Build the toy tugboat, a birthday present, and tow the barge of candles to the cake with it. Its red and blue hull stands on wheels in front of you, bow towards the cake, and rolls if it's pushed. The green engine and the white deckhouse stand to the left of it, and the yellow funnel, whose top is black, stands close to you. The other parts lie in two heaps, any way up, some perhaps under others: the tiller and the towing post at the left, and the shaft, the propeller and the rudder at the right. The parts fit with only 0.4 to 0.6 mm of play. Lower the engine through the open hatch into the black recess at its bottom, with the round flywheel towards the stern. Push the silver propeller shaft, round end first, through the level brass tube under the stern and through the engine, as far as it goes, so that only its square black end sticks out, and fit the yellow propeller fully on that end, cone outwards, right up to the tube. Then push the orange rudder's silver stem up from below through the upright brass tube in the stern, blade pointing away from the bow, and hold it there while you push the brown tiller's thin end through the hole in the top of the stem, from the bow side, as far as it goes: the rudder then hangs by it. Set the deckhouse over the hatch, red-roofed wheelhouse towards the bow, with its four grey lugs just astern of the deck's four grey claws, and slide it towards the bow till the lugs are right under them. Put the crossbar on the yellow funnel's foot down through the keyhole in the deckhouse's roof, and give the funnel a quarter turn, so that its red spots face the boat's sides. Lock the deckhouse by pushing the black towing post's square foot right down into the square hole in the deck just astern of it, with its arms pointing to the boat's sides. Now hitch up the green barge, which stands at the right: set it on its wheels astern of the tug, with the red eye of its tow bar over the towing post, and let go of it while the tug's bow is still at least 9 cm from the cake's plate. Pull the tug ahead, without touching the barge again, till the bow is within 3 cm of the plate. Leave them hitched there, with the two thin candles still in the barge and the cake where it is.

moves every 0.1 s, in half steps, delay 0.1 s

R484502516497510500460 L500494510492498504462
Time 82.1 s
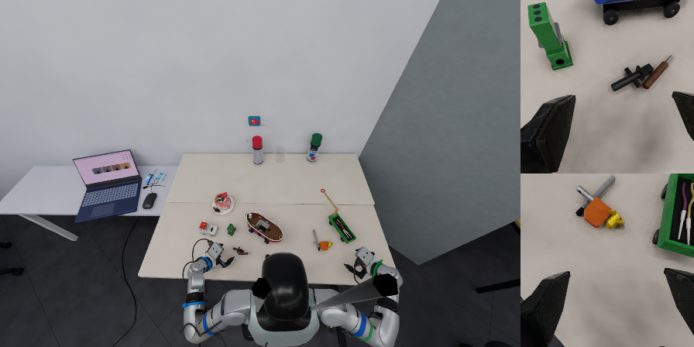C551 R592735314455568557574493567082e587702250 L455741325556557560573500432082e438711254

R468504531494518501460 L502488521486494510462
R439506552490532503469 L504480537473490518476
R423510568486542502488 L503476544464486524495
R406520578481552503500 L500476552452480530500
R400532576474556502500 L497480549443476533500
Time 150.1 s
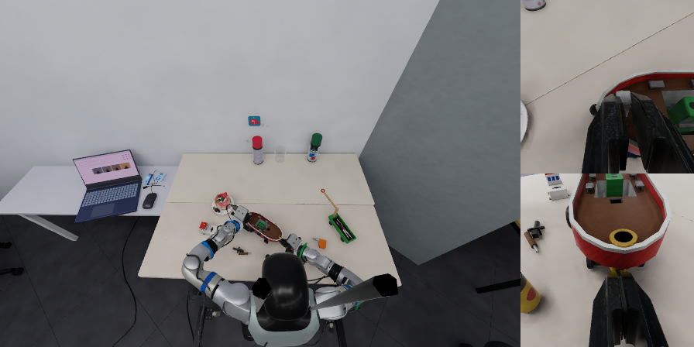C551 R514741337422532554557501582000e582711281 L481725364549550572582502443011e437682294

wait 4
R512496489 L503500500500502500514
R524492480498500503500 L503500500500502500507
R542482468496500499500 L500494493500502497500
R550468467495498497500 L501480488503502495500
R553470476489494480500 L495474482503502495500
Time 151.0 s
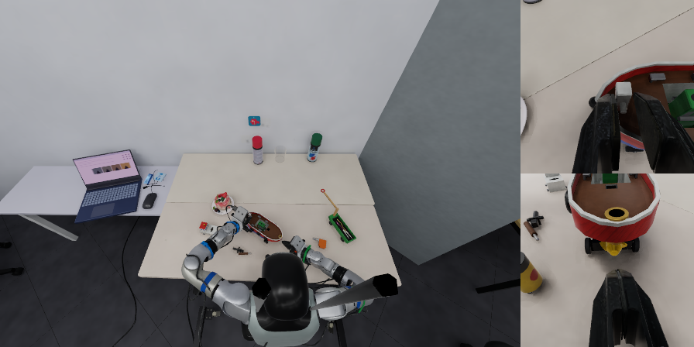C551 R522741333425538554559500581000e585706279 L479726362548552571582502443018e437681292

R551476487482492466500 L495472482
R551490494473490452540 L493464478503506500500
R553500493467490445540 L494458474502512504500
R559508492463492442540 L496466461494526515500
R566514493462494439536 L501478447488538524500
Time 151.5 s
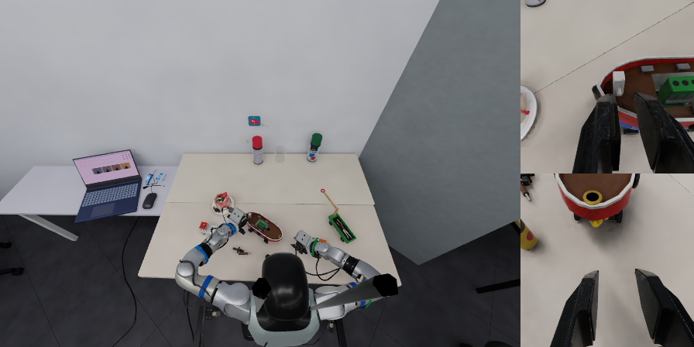C551 R533737334440569541550493586045e589692285 L477720356551554567578503438018e434677287

R573518493462496436523 L498500437484546533518
R580516497464498433509 L497514432482550536518
R582516499464498433500 L494534428480552539510
R584516498464498433500 L492546428480552539500
R584518498465500431500 L492560428480554539500
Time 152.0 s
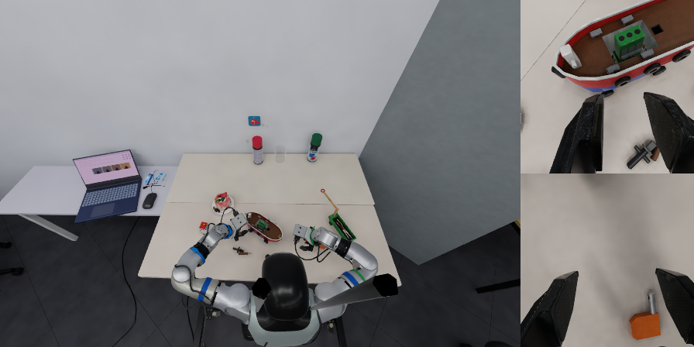C551 R545738334479596516539493592067e581684298 L476724341554576537547509412035e434674285

R584518498467500433500 L492570428481554538500
R585522501467498433500 L495578433480552535500
R584524502468498434500 L494580439483548532500
R578524503472498439500 L494568452487538525500
R573520507476498444500 L495554462492528519500e502526514
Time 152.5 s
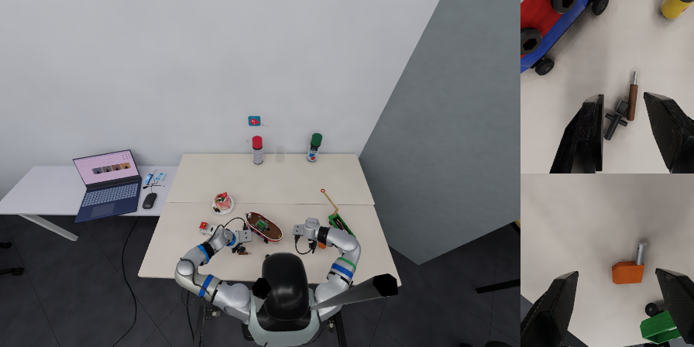C551 R559743333527596492531499595067e568680309 L475740327540592507511502401035e435676289

R560514508482498456500 L501530478496518509500e501520506
R549508510487500466500 L503508495500510503500
R531500507495502482500 L504492508504504501500
R519496508500502493500 L505496503
R511494505 L504496501
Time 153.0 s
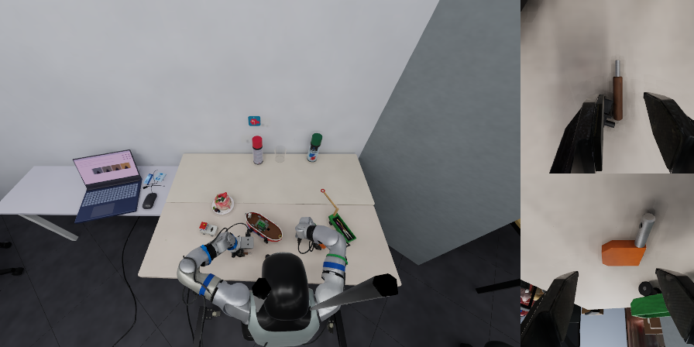C551 R567746334547586484528503596067e560681313 L474745324535593502505500400035e435678290

R510494507 L506496502
R510494507 L504496501
R508494506 L503498502
R505494506
R502496504
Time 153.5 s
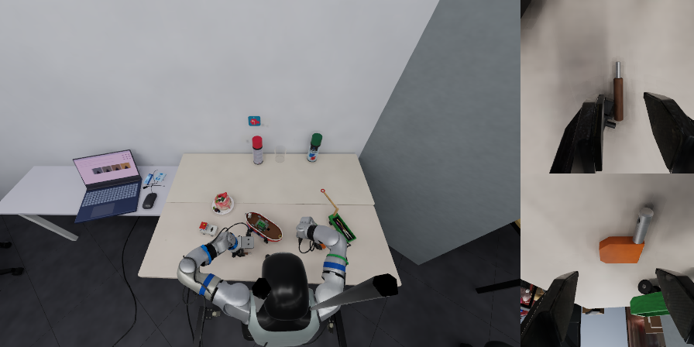C551 R568745334548586484529502596067e560681313 L475744324536593502504501400035e435678290

hold
hold
hold
R504510501 L500512503
R509520501501500498500 L502522504
R512526501503502500500 L501528506503500500500
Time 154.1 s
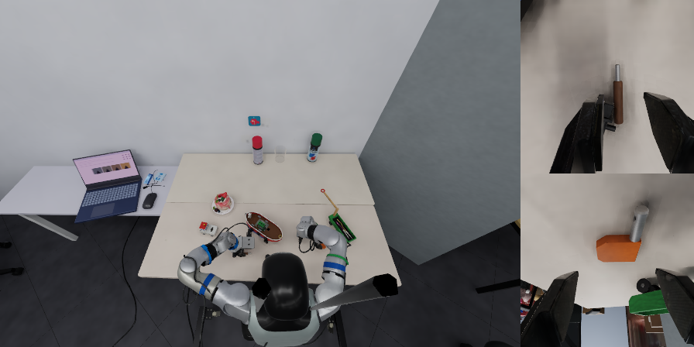C551 R569746335548586484530502595067e560682313 L476745324537593501502501400035e436679291

R506520499 L495524504
R503516500 L496520502
R504516498 L497520500
R504520498 L497520500
R502520497 L497522500
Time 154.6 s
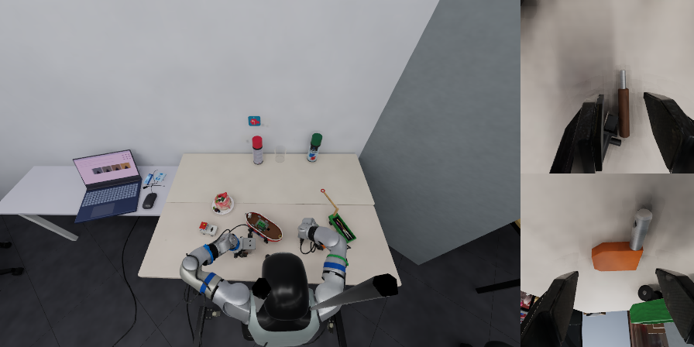C551 R570750335548586484530501595067e561685313 L477750325537593503503502400035e436681292

R502520497 L497522500
R500514497 L496516499
R498510499 L494510498
R497506498 L494506498
R498506496500498500460 L495506497499498502465
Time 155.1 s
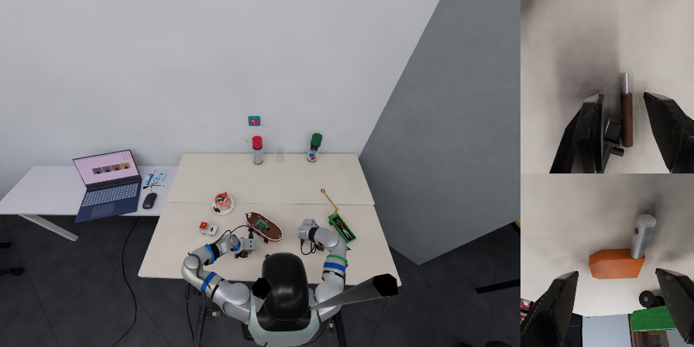C551 R571751335548587484531500595067e561686313 L477752325537593503503502400035e437683293

R498506496500498500460 L495506497499498502465
R496506495498500499460 L495506497499498502480
R498504496498500499460 L495504497499498502492
R498504496498500499460 L495504497499498502492
R498504496497498500460 L495504497499498502492
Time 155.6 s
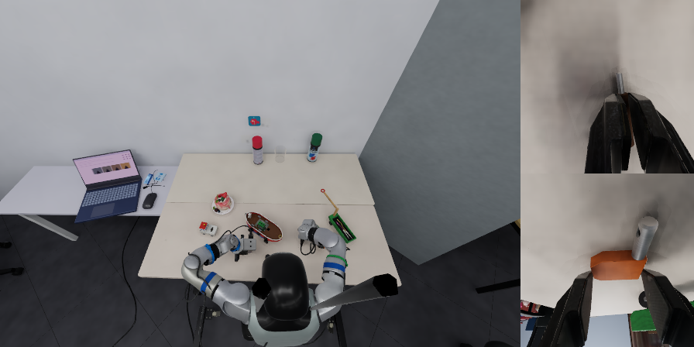C551 R571752335548586485531499595041e561686313 L477752325537593503503502400009e437682293

R500504497 L494504498
R500504497 L496504499
R500502497 L496504499
R500502497 L497502498
R500502497 L498502496
R500502497 L497502498
R500502497 L496502499
R500502497 L497502498
R500502497 L497502498
R500502497 L497502498
R500502497 L496502499
R500502497 L497502498
R500502497 L497502498
R500502497 L497502498
R500502497 L497502498
R499490494 L501492496
R499476494499500502490 L502482494497500500492
R496464495502502511490 L503468495
R497454500508504520490 L511454498499504494492
R487466498514502539490 L525432510503512492492
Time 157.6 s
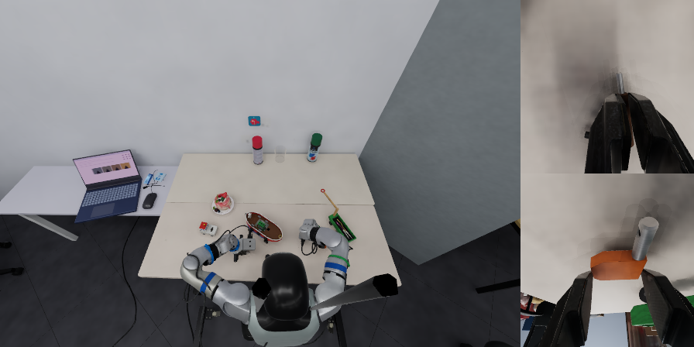C551 R571747333544589485530501595041e566683310 L476749325535594503504501400009e437680293

R476478496517498556490 L536416518506518492492
R468484497522498567490 L551396531511528491492
R461486500523496572490 L558386539514534490492
R459484503524496573490 L574386544520546489492
R461480507527496573490 L585392550521552488492
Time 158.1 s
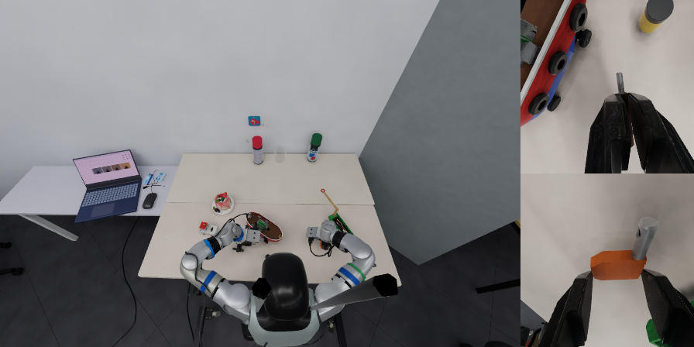C551 R570745330501600496533503594041e582678298 L486728331541591501483509402009e441675296

R460478509529496574490 L592424550521558491492
R460476511530496575490 L595450552522560493492
R464476514530498575490 L586494545521556498492e566530559
R468476514532500573490 L572520543521548498492e564540548
R474480513530500572490 L545532529517530497492
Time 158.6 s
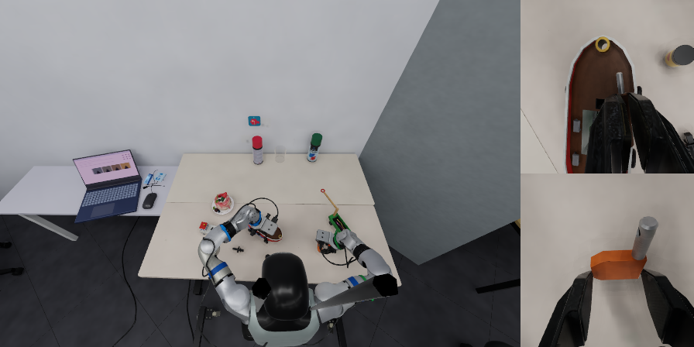C551 R563746327449586510530507595041e589681286 L506724339543590492445519419009e452677308

R480484515533502572490 L527528521513518499492
R486494517530502562490 L514512512508508499492
R492500519529504552490 L510500507506506499492
R502508521521506532490 L507490505
R511516520516506516490 L508488503
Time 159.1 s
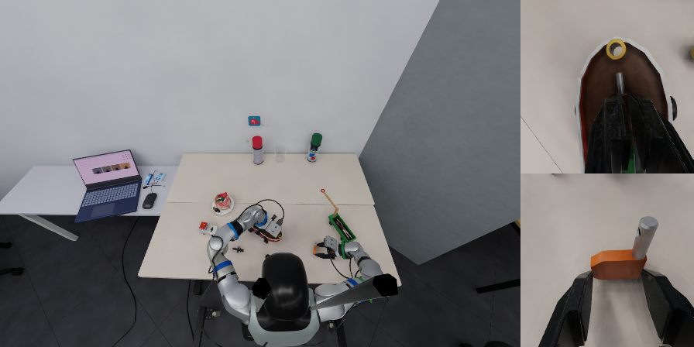C551 R558750326417552520527507596041e589693285 L508729341542591494439523424009e457681311

R515508518511506505490 L509488501
R514502512504506501490 L509488501
R514500505498506499490 L506488502
R512500504498506499490 L505490503
R512500504498506499490 L503492502
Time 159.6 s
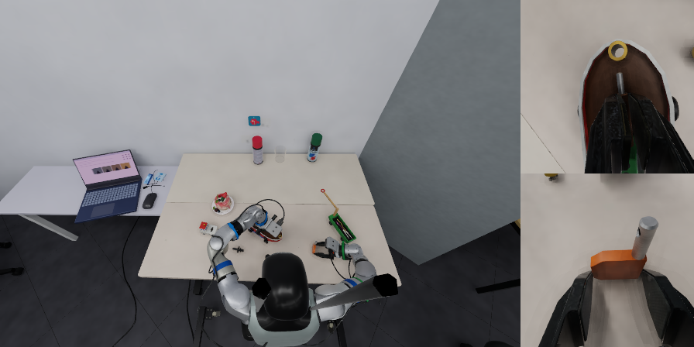C551 R558750328415549522526502597041e587698286 L509729341543590494439524425009e457681311

R511500505498506499490 L502496501
R508500503
R506500502
R504500501
hold
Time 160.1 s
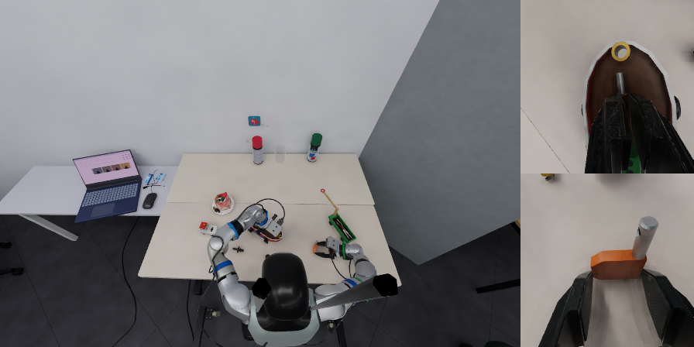C551 R559750329416549523528503596041e587698286 L509728342543590494439524425009e457681311

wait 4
R500502500501500496490
R498502499502500494490
R495502497502498494520
R493500495500496497520
R494500498500496500516
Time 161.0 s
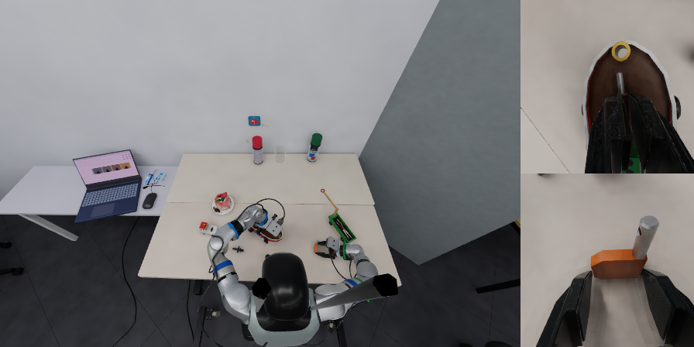C551 R560751328419553524530503595058e588697285 L509728342543590494439524425009e457681311

R495494504
R494494505
R494492505
R495494504
R507480500
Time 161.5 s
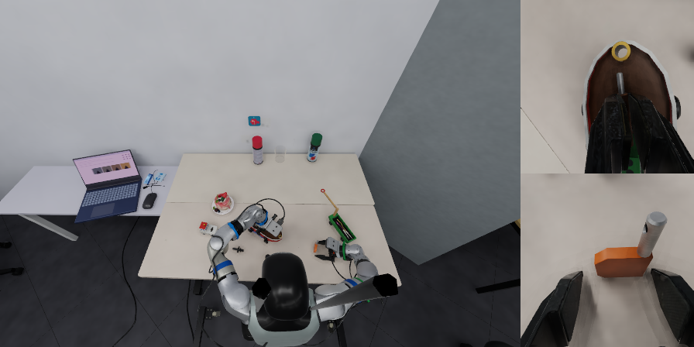C551 R560751328418552524529502596060e588696285 L509728342543590494439524425009e457681311

R519466494500502503500
R522452493502512504500
R516446494502522504500
R503446492504534505476
R489446495504542508476
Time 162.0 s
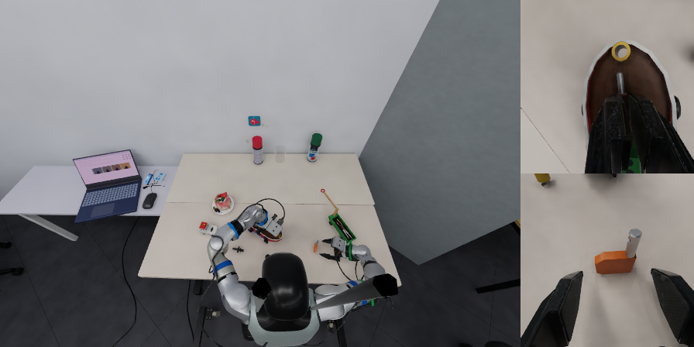C551 R565741328422551535540499592049e591687280 L509728342543590494439524425009e457681311

R479450492506550509487
R475454490506552509500
R476462488508558510500
R475470490509562511500
R478484490510566510500
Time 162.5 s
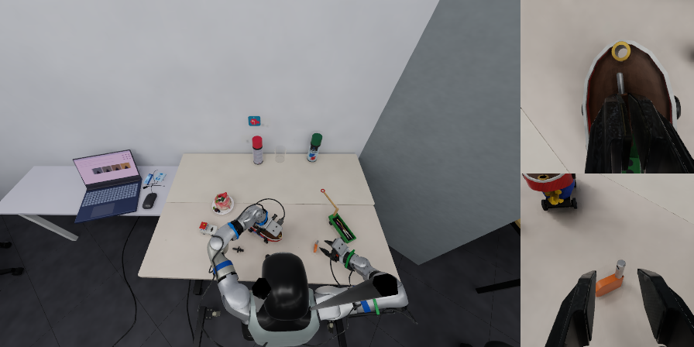C551 R562731327443544569575495565036e592675272 L509728342543590494439524425009e457681311

R480492491510568510500
R482504487510568510500
R480514486510568510500
R483532486510566507500
R488544486509566504500
